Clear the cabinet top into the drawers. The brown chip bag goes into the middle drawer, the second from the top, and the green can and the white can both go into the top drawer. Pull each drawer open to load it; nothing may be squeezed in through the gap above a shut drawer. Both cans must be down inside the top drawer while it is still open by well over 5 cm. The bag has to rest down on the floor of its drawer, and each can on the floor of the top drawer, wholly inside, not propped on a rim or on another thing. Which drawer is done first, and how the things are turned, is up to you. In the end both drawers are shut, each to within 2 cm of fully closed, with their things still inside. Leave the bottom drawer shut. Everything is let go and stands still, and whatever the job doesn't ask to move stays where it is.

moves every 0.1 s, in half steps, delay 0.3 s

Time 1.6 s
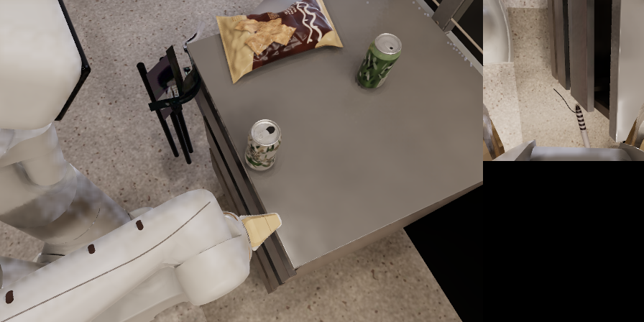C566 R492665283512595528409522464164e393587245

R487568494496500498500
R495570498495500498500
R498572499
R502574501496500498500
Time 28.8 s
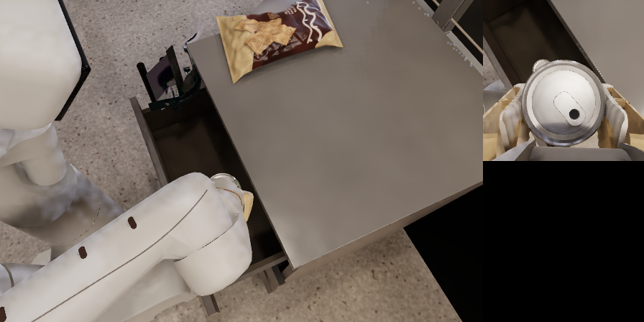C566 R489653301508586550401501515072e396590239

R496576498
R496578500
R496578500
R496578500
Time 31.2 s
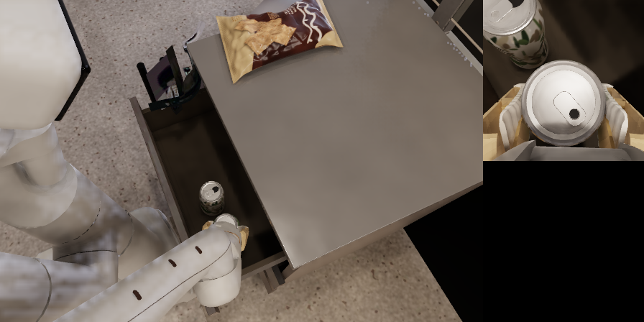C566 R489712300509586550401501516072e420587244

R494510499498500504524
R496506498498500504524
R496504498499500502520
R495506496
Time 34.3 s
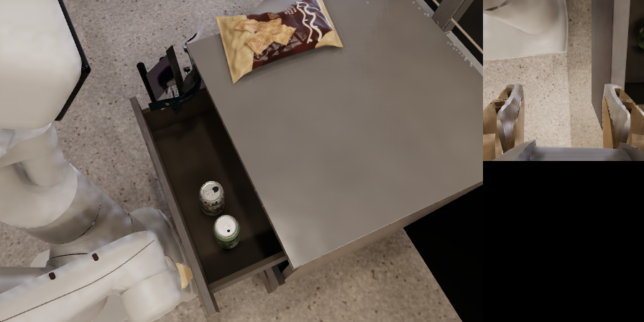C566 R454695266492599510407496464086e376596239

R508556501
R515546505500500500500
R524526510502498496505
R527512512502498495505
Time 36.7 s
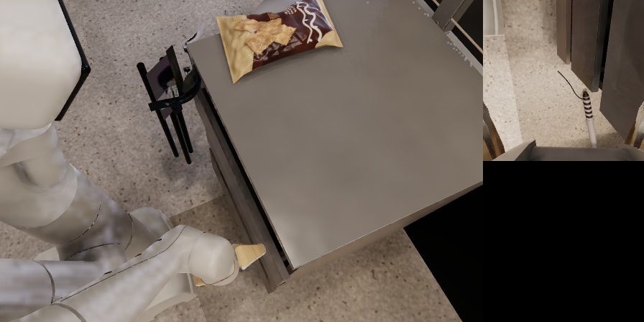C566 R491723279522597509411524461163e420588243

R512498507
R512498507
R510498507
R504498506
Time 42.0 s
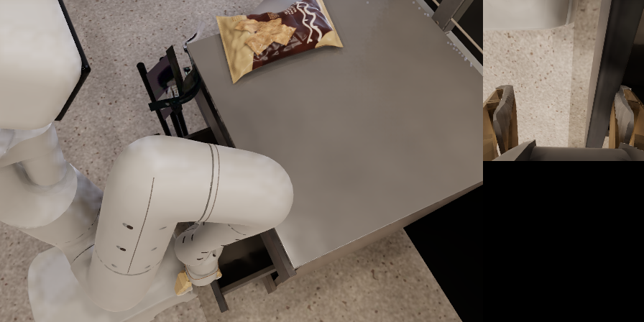C566 R464762270487596476411478460105e484604289

R442492468486498511500e512520477
R447496472490502507500
R472468483
R491442492
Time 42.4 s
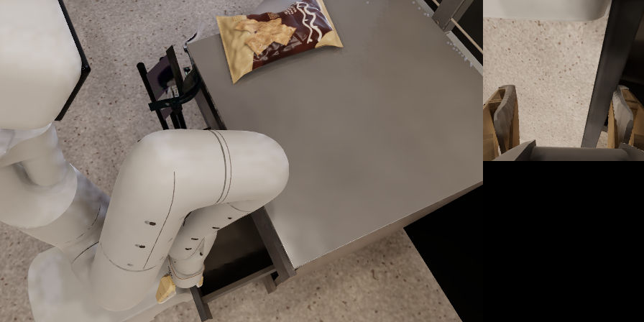C566 R449759264476589462416462462100e484605293

R517422501
R522412505502504495500
R518446508503506493500
R509484504502506495500
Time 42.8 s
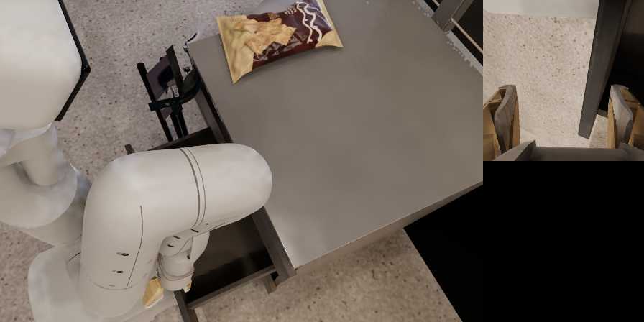C566 R445749261473587459419457461100e473599282

R502498496
R501500494
R500500496
R500500496
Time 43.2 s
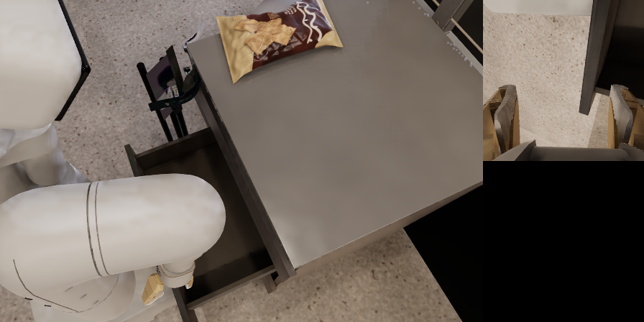C566 R447742263474588461417459463100e458591271

R500500496
hold
hold
hold
hold
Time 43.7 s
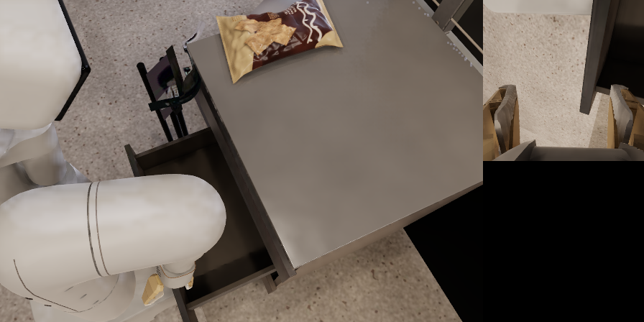C566 R447742262474588461416459463100e457591270

R511474509502504496500
R521448518506510492500
R535420535513518486500
R543402541514522482500
R550394546515524480500
R550394546517522481500
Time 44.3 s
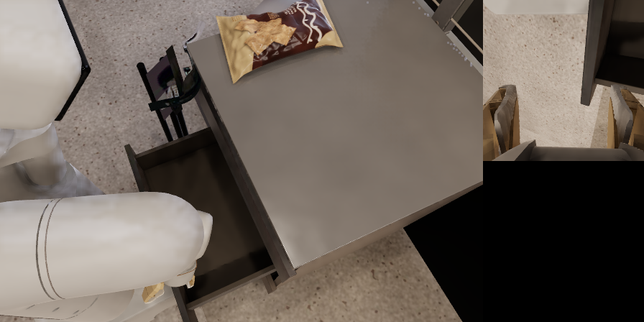C566 R450735264475589463414461466100e447589263

R549396548517520481505
R546394544514522482505
R545394542514522482505
R545394542516522483500
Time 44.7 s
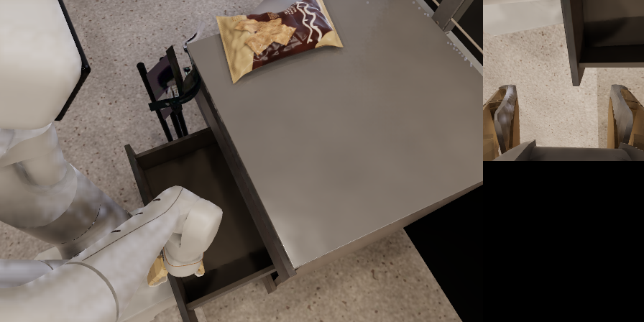C566 R458714272480594474406474478101e421588245

R544394539516522483500
R544394539514522484500
R545392537514520484505
R546392540514520484505
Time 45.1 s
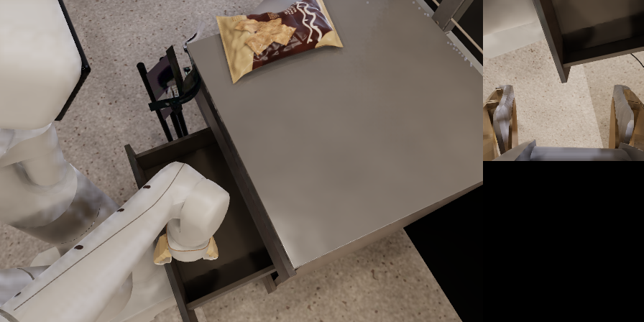C566 R468690281489599487401488492106e409591237

R543398541514522484505
R544404543513522486500e500490515
R540424544509518489505e511488520
R533444543506516492500
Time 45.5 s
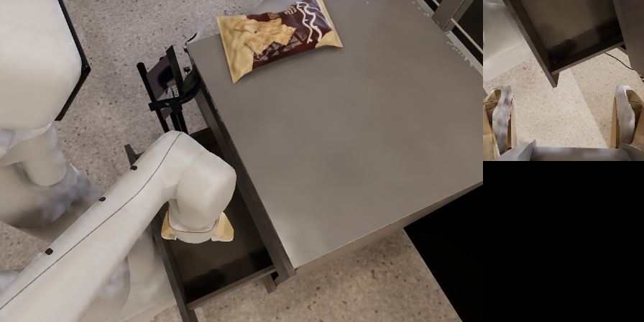C566 R476671288497600496400497505110e406591236

R531458549505514493505
R531462553505514493500
R531470559504514495506
R532476562504514495500
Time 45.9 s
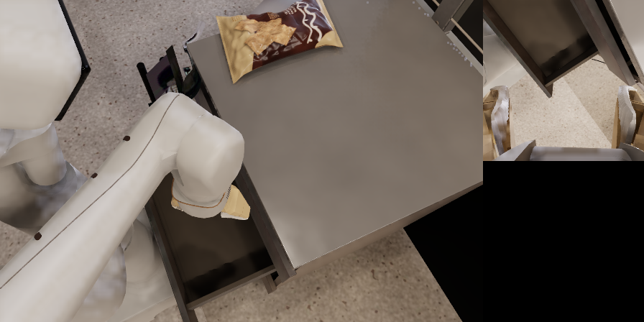C566 R485655299505600503402505521116e410589239

R530486566503514497506
R527492567503514499500
R527498569501512498506
R527500569501512498505
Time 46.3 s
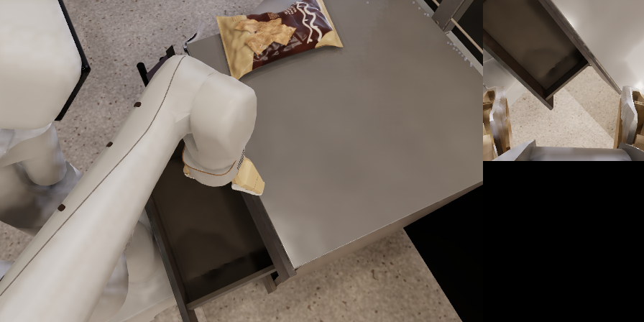C566 R491650311509599505406507533123e420588243

R526500570502512501507
R526500570502512501505
R526500570501512498506
R526500570501512498500
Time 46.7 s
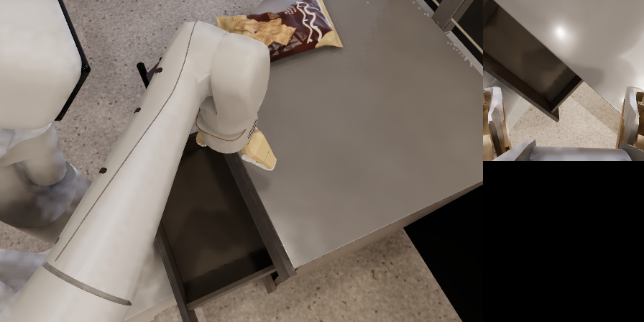C566 R496649324511599505410508543130e432587248

R524500570503512499506
R524502570503512499505
R526500570501512498506
R526500570500512500505
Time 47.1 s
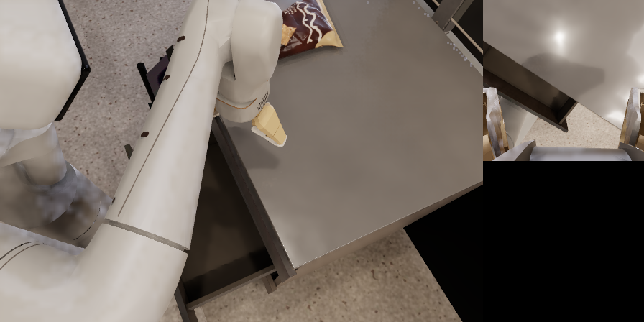C566 R502649338513599505415508553137e445588256

R526502570502512501506
R527502569503514499505
R527502569501514498506
R527500569501512498505
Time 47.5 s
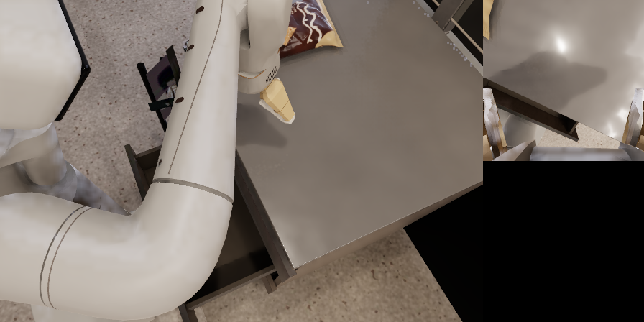C566 R506649350514599505421508560144e455589264

R526502570503512499506
R527500569503514499505
R527502569500514500507
R525502563500512500505
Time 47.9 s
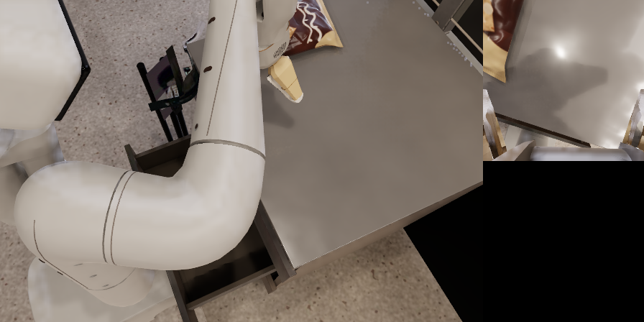C566 R512649365516599505428508569152e467591277

R516502544500506500500e511498544
R514500532501506498500e502492536
R512494532502506496500
R510496531503506499500
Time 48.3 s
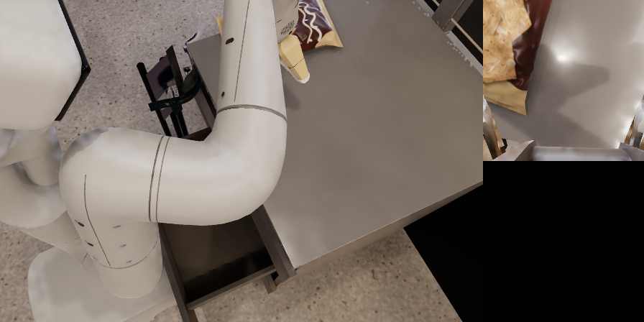C566 R517649376516599504434508575158e473593286

R511500525
R509500519500504500500
R507498514
R507498510501502498506e492492514
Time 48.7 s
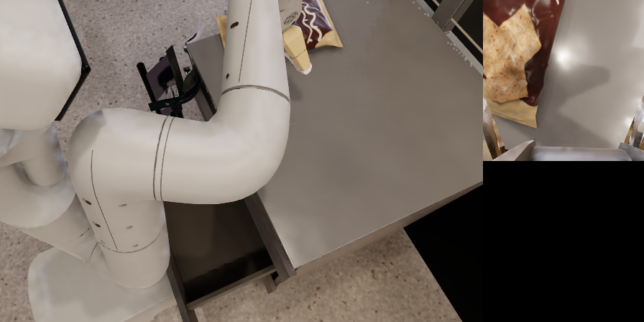C566 R519649382517599504437508578158e474593292

R507500510501504498506e490490513
R502496510
R502496510
R505496509
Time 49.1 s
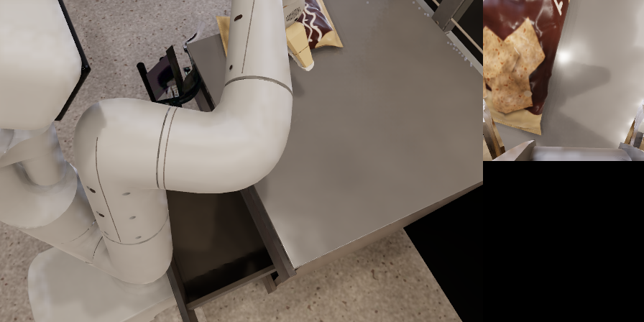C566 R520649385517598503440508579162e474593296

R505498509500502500500
R505500504
Re493494506
Re492494503
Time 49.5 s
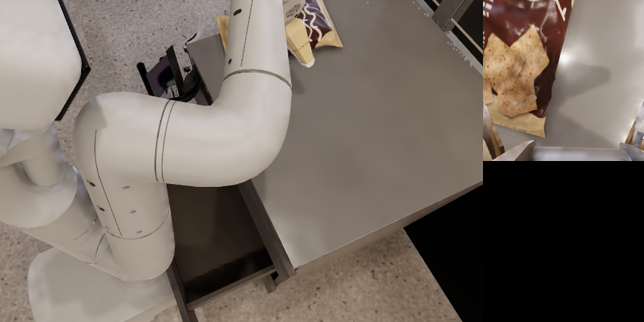C566 R521649387517598504440508580163e474592298

R499494502
R500496500
hold
hold
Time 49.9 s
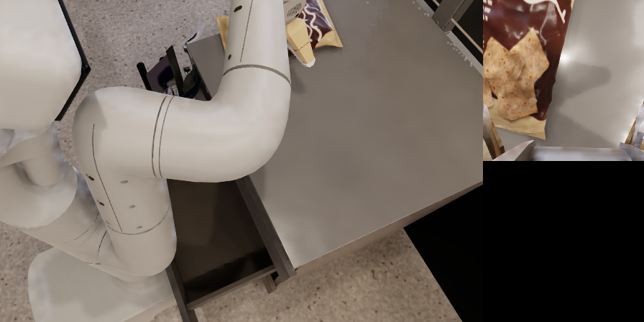C566 R521649387517598503441508580163e474592299

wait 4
R509500528501506498500
R522500555501512498500
R524506570501514498500
R526508570501516498500
R527508569501514498500
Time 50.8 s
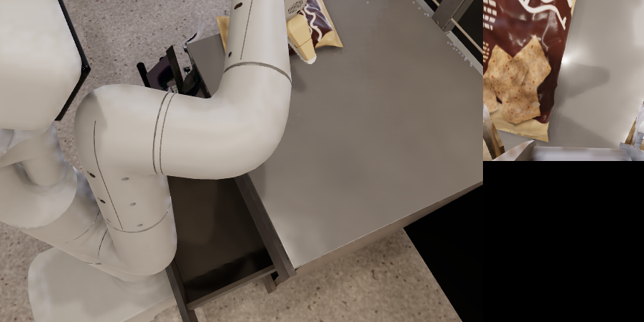C566 R523648390518598504443507582163e474592302

R526510570501514498500e495514585
R519538552501512498500e489506565
R511560540501506498500
R504568515
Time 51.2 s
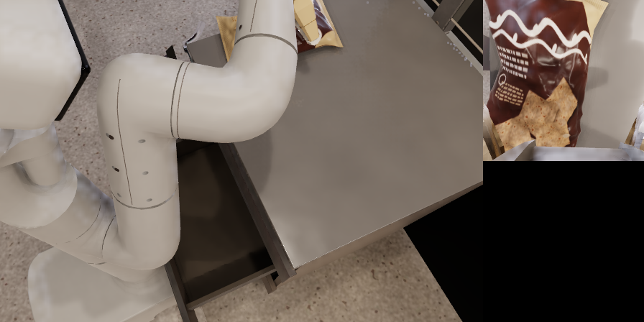C566 R529649405520598503454507588163e477596317

R501568503
R499556497
R499544497
R501532498e492496509
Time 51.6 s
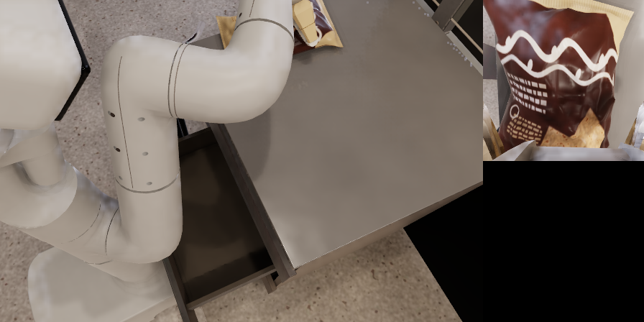C566 R530659411521598504456506590163e476597323

R501526498e489496510
R500512500
R497506501
R500502500500502500460
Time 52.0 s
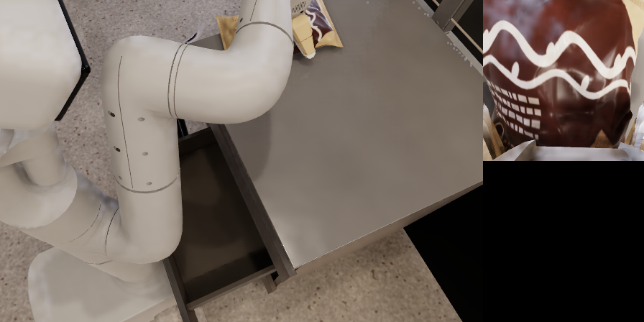C566 R531668410521598503456507590163e476597323

R498502499498502499460
R499502497497500501460
R498508499497500501460
R498508499497500501460
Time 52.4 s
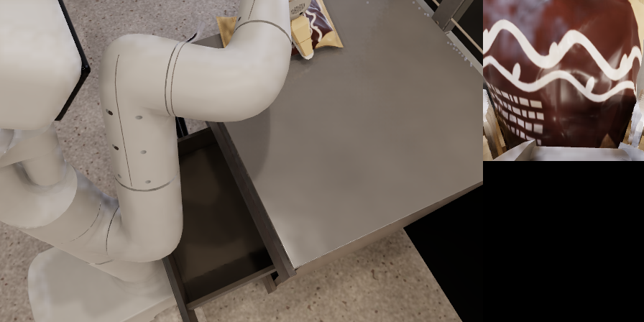C566 R530668410521598503457506590144e475596324

R498508499497500501460
R498510499497500501460
R498504499
R498496499
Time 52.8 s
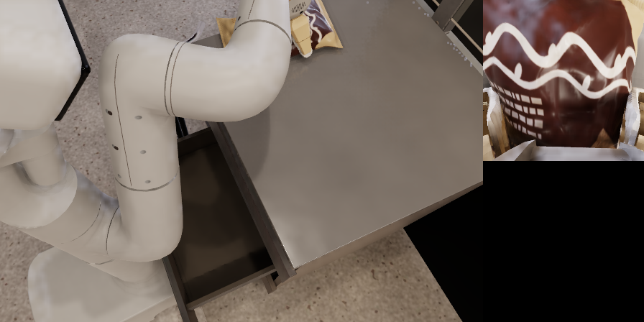C566 R531668410521598503457507590132e475596324

R498490499
R500486500
R500484500500500500460
R500482500502500501460e486492502
R495474498502500501460e483488499
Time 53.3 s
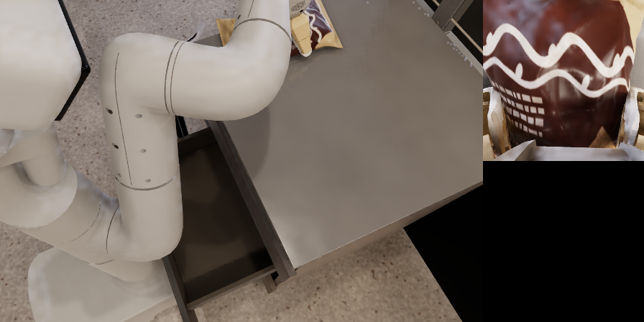C566 R530667410521598502457508590129e475596324

R492464494501500498460
R487456490503500499460
R486450487
R483442484
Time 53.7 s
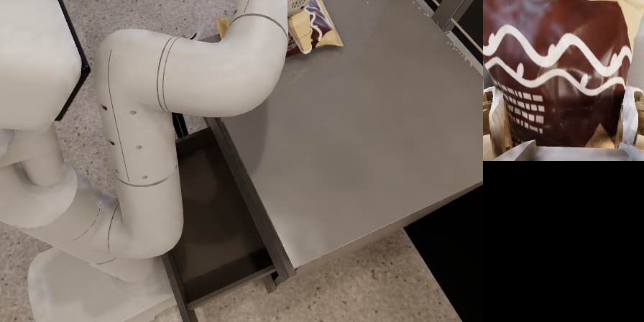C566 R530664409520598501456508590125e473595325

R481440483
R488456488
R494472493
R499486497
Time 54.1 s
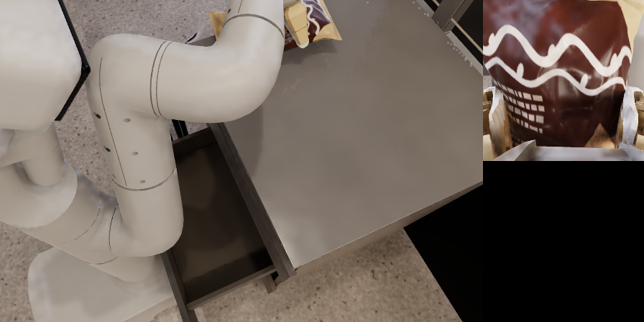C566 R526654406520598501456508590124e472593321

R500490500
R502494501
R503494499
R503494499
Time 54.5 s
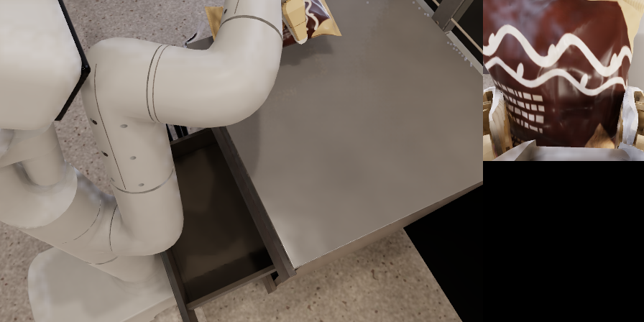C566 R525651405520598502456507590124e471592319

R501496498
hold
hold
hold
hold
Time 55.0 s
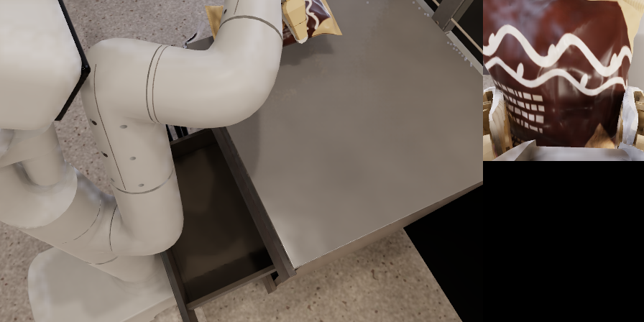C566 R525650405521598503457507590124e471592318

R501500498e500500500
R502500490499496502490e503500493
R506502476500492504490e505500478
R508502462502488505490e507498464
R510502452501484507490e508498451
R509502440501480507490e508498442
R508502432503478508490e506496433
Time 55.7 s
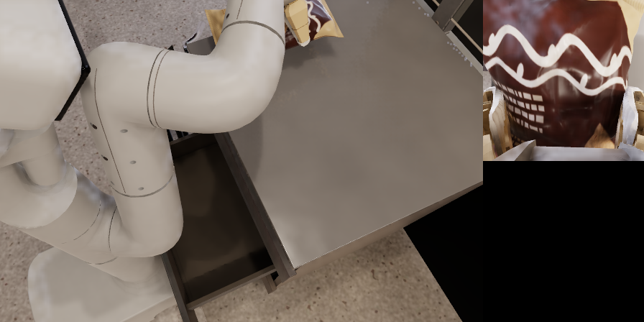C566 R526651401519598504451506587124e472592314

R504500421505476509490e502496420
R501496413507474510490e497496413
R498494405507470510490e488494407
R491492400508468506490e479494403
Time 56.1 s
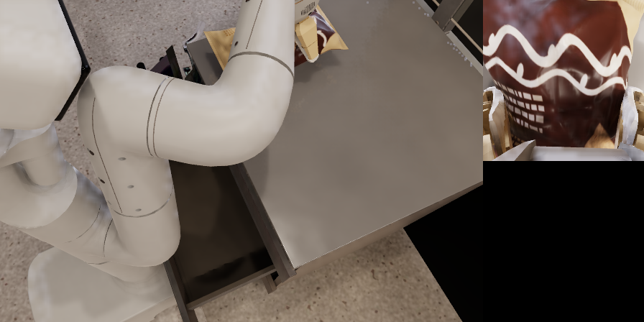C566 R527651388512599508437502578124e473591301

R483492399509468504490e470494399
R475488397509466504490e459494399
R467486396510464502490e449494401
R460486397512464499490e437492405
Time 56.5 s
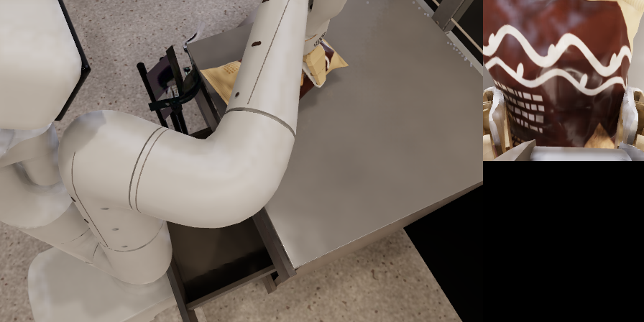C566 R525651369504599515420494559124e469590283

R452484400511464496490e427492409
R446484404509464495490e416494417
R438486412510462493490e410494426
R435488419508462491490e402496435
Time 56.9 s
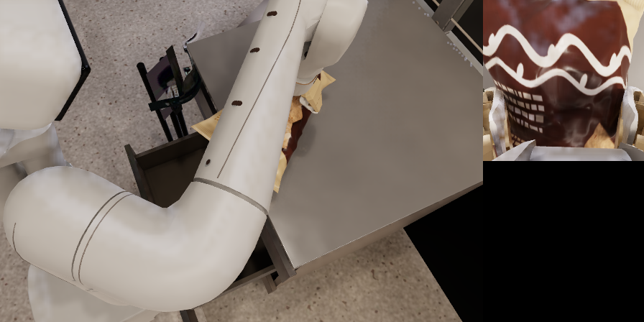C566 R517648348499598522406491534124e457589264

R430488426507464490490e397496446
R429494432504466491490e393496460
R431498439502466490490e392496472
R431502448502468490490e394496484
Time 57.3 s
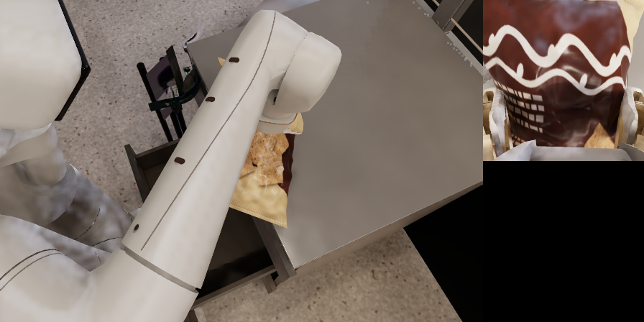C566 R503646332497596527400496504123e439587251

R432504457500470489490e395496491
R435508463499472488490e402496500
R438508473498472490490e408498510
R444510478497474492490e417498516
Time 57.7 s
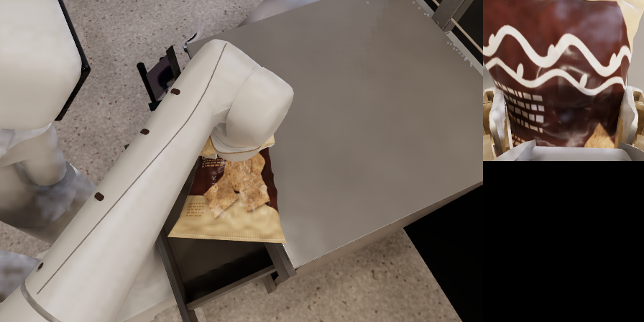C566 R489647321497596527402503478123e419587247

R451512483497478492490e425498522
R455514487496480494490e433498523
R460512491495482496490e444500523
R470512493497486497490e455500522
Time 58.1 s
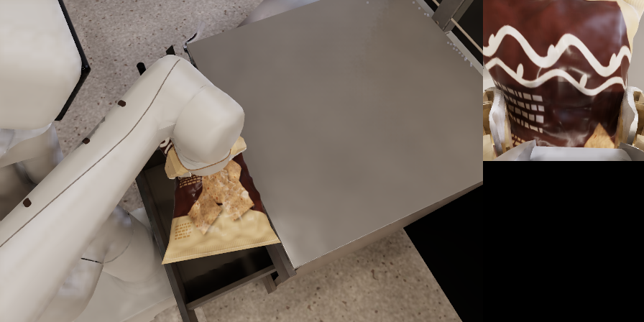C566 R478649316498597525409509459123e402586249

R477510497499488497490e463500519
R483508499499492497490e474500515
R489504500e485500509
R496502500e494500504
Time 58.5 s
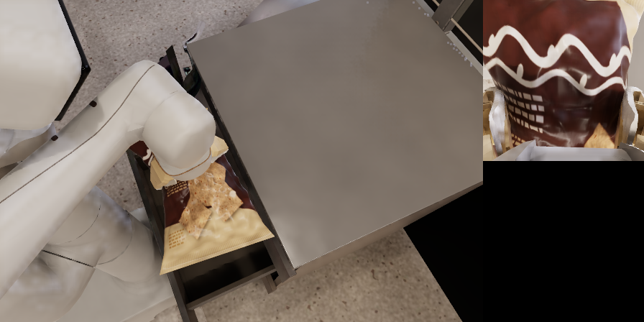C566 R472651315498597522414510449123e393586253

hold
hold
hold
R499500502500498500460
